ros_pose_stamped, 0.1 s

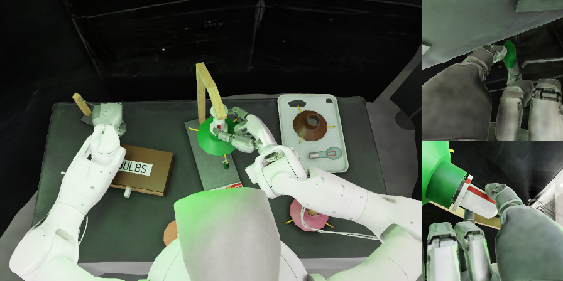R 458 0 327, 31 90 -31, -91 37 20, 32, tips -49 -75 198, -47 -116 198, -26 -78 97, -6 -80 91, 13 -86 81. L 601 324 116, 39 7 -92, 86 31 40, 13, tips -41 86 191, -43 108 193, -25 79 97, -4 81 92, 15 86 82. Camera 48 38 1169, 40 -2 -92, -3 -100 0
right_pose: {position: {x: 0.4584, y: 0.0000, z: 0.3267}, orientation: {x: -0.400, y: 0.703, z: 0.390, w: 0.439}}
right_gripper: {position: 0.0319}
right_thumb: {thumb_x: -0.0489, thumb_y: -0.0745, thumb_z: 0.1983}
right_index: {index_x: -0.0467, index_y: -0.1161, index_z: 0.1984}
right_middle: {middle_x: -0.0257, middle_y: -0.0776, middle_z: 0.0966}
right_ring: {ring_x: -0.0056, ring_y: -0.0804, ring_z: 0.0906}
right_little: {little_x: 0.0131, little_y: -0.0863, little_z: 0.0807}
left_pose: {position: {x: 0.6014, y: 0.3245, z: 0.1165}, orientation: {x: 0.568, y: 0.797, z: 0.145, w: 0.144}}
left_gripper: {position: 0.0126}
left_thumb: {thumb_x: -0.0412, thumb_y: 0.0859, thumb_z: 0.1912}
left_index: {index_x: -0.0427, index_y: 0.1083, index_z: 0.1927}
left_middle: {middle_x: -0.0249, middle_y: 0.0786, middle_z: 0.0972}
left_ring: {ring_x: -0.0039, ring_y: 0.0808, ring_z: 0.0925}
left_little: {little_x: 0.0148, little_y: 0.0856, little_z: 0.0820}

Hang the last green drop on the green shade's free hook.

right_gripper: {position: 0.0187}
right_thumb: {thumb_x: -0.0491, thumb_y: -0.0741, thumb_z: 0.1984}
right_index: {index_x: -0.0466, index_y: -0.1160, index_z: 0.1983}
right_middle: {middle_x: -0.0256, middle_y: -0.0775, middle_z: 0.0967}
right_little: {little_x: 0.0130, little_y: -0.0865, little_z: 0.0805}
left_pose: {position: {x: 0.6015, y: 0.3244, z: 0.1164}, orientation: {x: 0.568, y: 0.797, z: 0.145, w: 0.145}}
left_gripper: {position: 0.0040}
left_thumb: {thumb_x: -0.0413, thumb_y: 0.0857, thumb_z: 0.1914}
left_index: {index_x: -0.0427, index_y: 0.1085, index_z: 0.1928}
left_middle: {middle_x: -0.0248, middle_y: 0.0785, middle_z: 0.0973}
left_little: {little_x: 0.0147, little_y: 0.0857, little_z: 0.0818}
